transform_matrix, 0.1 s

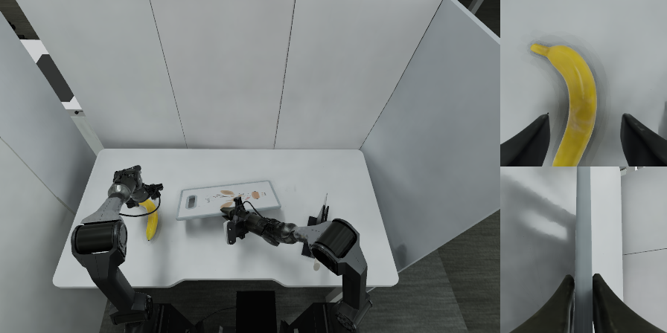R 320 70 119, 53 72 -44, 56 9 82, 12. L 370 356 109, 21 7 -97, 41 -91 2, 54. Camera -135 -1 1050, 57 -2 -82, 0 -100 2
right matrix: -0.633 0.562 0.532 0.320 0.687 0.092 0.721 0.070 0.356 0.822 -0.445 0.119; gripper: 0.012
left matrix: 0.888 0.406 0.215 0.370 0.401 -0.914 0.069 0.356 0.224 0.025 -0.974 0.109; gripper: 0.054

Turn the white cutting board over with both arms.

right matrix: -0.643 0.558 0.525 0.317 0.673 0.083 0.735 0.074 0.366 0.826 -0.429 0.122; gripper: 0.000
left matrix: 0.917 0.375 0.138 0.355 0.370 -0.927 0.064 0.352 0.151 -0.008 -0.988 0.094
